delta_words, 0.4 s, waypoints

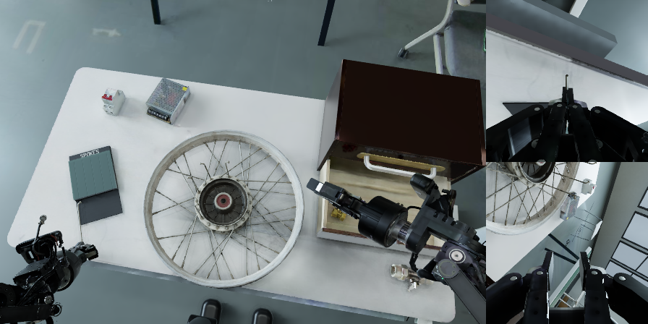R 147 650 203, -64 50 58, -57 -82 6, 30. L -424 916 124, -13 87 48, -96 0 -28, 2. Camera 950, 0 93 37, 100 0 0

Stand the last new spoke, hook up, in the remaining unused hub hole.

R right 0 tipaway 0 open 1 L right 28 up 77 away 24 tipaway 4 cw 15 tipleft 1 close 2
